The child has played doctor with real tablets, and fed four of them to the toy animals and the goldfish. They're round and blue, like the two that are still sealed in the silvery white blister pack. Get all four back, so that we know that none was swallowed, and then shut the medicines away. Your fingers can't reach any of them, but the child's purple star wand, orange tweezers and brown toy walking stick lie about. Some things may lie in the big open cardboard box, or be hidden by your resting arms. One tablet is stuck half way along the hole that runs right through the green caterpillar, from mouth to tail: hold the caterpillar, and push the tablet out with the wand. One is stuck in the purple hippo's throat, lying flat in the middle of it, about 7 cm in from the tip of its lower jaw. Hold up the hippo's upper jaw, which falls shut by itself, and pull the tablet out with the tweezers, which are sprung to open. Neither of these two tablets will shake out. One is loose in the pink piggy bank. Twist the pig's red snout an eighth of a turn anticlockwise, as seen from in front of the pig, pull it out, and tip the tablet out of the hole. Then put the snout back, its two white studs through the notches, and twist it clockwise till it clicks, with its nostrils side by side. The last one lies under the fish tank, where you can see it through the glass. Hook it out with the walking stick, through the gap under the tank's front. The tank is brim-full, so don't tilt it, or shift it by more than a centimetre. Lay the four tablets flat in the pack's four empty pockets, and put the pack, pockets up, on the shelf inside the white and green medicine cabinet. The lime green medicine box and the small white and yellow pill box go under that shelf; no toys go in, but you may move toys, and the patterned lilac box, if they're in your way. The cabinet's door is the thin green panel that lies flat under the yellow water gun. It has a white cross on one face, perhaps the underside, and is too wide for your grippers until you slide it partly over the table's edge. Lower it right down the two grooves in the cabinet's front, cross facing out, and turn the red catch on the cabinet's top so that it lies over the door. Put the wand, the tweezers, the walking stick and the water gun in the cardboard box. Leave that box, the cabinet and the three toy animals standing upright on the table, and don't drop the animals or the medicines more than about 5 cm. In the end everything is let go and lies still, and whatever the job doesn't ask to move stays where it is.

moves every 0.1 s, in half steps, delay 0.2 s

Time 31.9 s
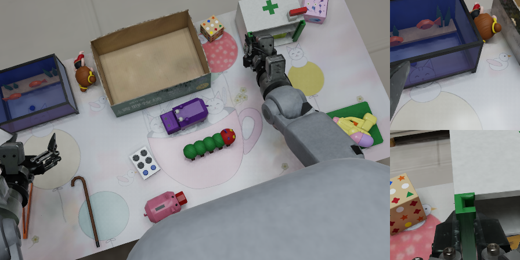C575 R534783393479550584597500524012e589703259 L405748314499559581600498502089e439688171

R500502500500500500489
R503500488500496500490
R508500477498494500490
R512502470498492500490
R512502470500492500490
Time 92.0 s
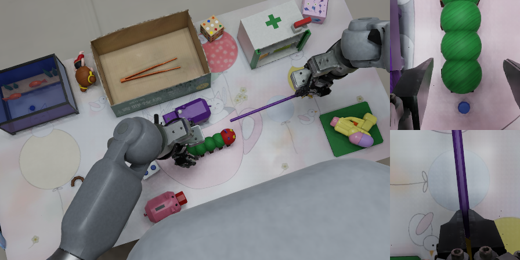C575 R565780347475597493463497593007e625637313 L497784311538592513534499406055e431702221

R426474531511500505494e490510506 L476492496499510506490
R446482519507498504494e495512503 L481494501501508504500
R451486516505500503494 L477504500500508506486e501500502
R444488519507500504494 L478512497498512508486e505502503
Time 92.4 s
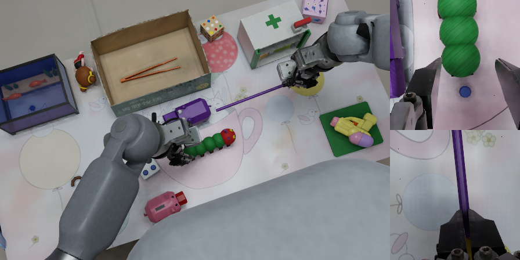C575 R553776354473596500464490593007e623638314 L493783310535593510529499404042e431702221

R425482527509500506494 L477516494499510506490
R448486518505500503494 L482510500499506504500
R450486520508500502494 L476524496499508506500
R442486525510500502494 L468540494500514510500
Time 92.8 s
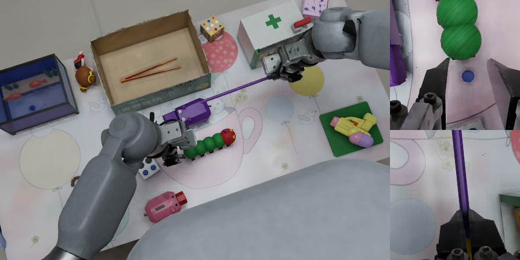C575 R543773358471596504465485592007e621639316 L489785308532595506522499403030e430702222

R423480528509498506494 L461554490497516512500
R446486519505498503494 L472536495498510508500
R451488523507500504494 L485514502
R445490530510502502494 L497502503
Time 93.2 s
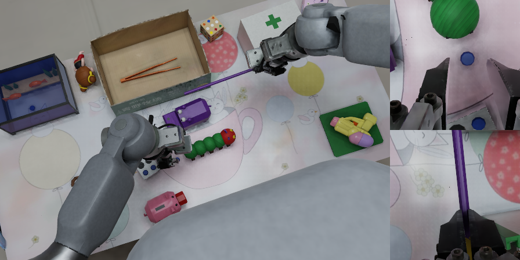C575 R532770363469595509465480591007e616641319 L484793306527596503514499401030e429701224

R430486532509500504494 L497500505
R448490518505500503494e480520507 L497500505
R453490523508500502494e480520507 L497498505
R446494526508500502494 L497498503
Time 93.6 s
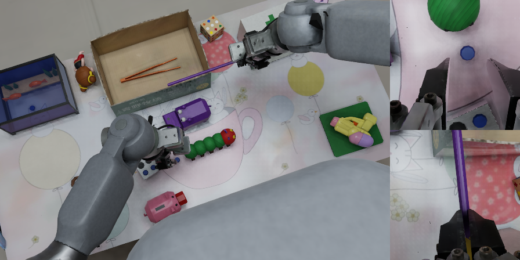C575 R522767369467593515466473590007e611643322 L484793306526596503513499401030e429701224

R429490528509500504494
R451492521507500504494
R452494519505500503494
R446496526508502502494
